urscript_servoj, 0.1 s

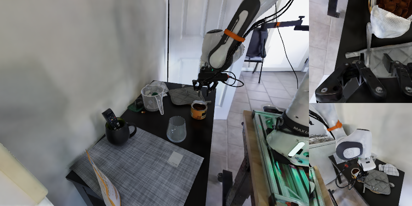R joints -22 6 -11 -154 -11 165 50, 360 -235 80, 2 -10 -99, 95 30 -1, 37. Camera 315 571 530, 34 -76 -55, -92 -38 -4
servoj([-0.3858, 0.1104, -0.1857, -2.6873, -0.1895, 2.8777, 0.8798])
rq_move(138)

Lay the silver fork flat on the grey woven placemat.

servoj([-0.3930, 0.1457, -0.1837, -2.6698, -0.1698, 2.9005, 0.8854])
rq_move(135)
